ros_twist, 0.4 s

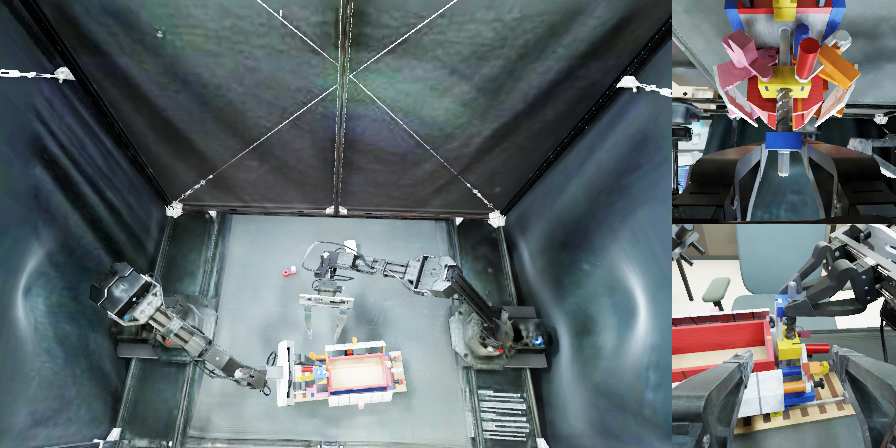R -45 28 181, -99 5 -13, 4 100 3, 62. L -135 35 183, 7 -86 -51, 100 9 -1, 27. Camera -229 15 1235, 45 -1 -89, 2 -100 2

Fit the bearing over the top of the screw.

right_twist: {linear: {x: 0.000, y: 0.000, z: 0.000}, angular: {x: 0.00, y: 0.00, z: 0.00}}
right_gripper: {position: 0.061}
left_twist: {linear: {x: 0.003, y: 0.000, z: -0.021}, angular: {x: 0.03, y: -0.01, z: 0.01}}
left_gripper: {position: 0.000}
